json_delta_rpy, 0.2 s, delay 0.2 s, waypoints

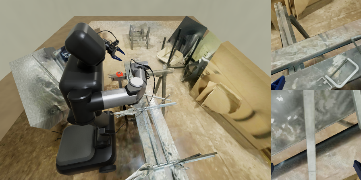R 394 95 50, 15 0 -99, 46 88 7, 102. L 243 414 229, 76 -30 -57, -38 -93 -1, 102. Camera 181 -560 831, 13 65 -74, 98 -19 0

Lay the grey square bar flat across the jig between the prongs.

{"right": {"position": {"x": 2.5, "y": -1.7, "z": -3.0}, "rotation": {"roll": 0.0, "pitch": 0.1, "yaw": 0.4}, "grip": 0.69}}
